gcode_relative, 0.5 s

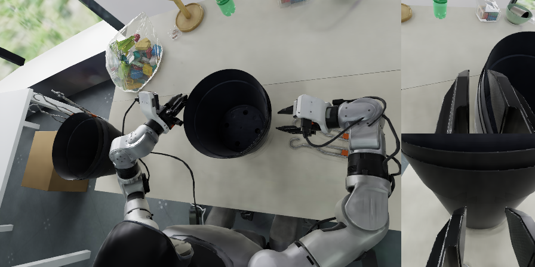R 328 -119 137, 4 95 -31, 100 -4 0, 34. L 375 134 215, 86 -32 -40, -26 -95 19, 16. Camera 155 -204 718, 20 46 -87, 13 -89 -44

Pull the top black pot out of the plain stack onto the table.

T1 G91 G1 X0.0 Y0.0 Z0.0 A0.0 B0.0 C0.0 S34.2
T2 G91 G1 X0.0 Y0.5 Z-0.5 A0.0 B0.0 C0.0 S16.6
